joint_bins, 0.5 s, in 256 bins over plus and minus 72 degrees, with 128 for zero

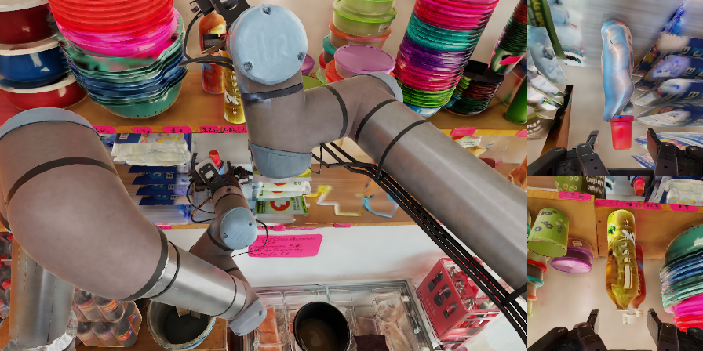R joints 117 -100 98 -154 -110 9, 504 -2 600, 92 8 -38, -9 100 0, 60. L joints 31 -66 129 -198 -25 -41, 579 67 208, 93 20 -29, -21 98 0, 59. Camera -112 2 863, 71 -7 -70, -5 -100 5

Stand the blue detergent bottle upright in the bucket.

128 128 128 128 128 128 175 134 132 122 124 124 135 173
